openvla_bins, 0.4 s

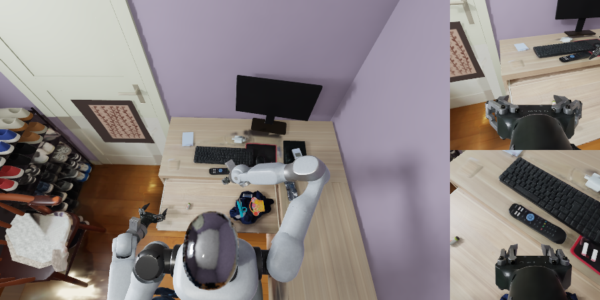R 15 175 1404, -21 18 96, 84 -48 28, 55. L -361 303 1259, 22 -37 90, 96 24 -14, 102. Camera 1422, -2 -53 -85

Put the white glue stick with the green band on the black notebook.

90 155 124 131 109 103 139 128 128 128 128 128 128 255
